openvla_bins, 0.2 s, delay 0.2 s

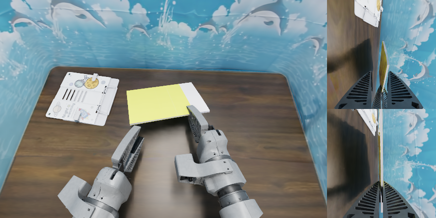R 83 3 498, -21 -70 69, 1 -70 -71, 5. L -73 76 452, 32 -70 63, -8 -69 -72, 44. Camera 563, -1 -43 -90

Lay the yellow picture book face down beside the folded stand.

128 128 128 128 128 129 0 128 128 128 128 128 128 94
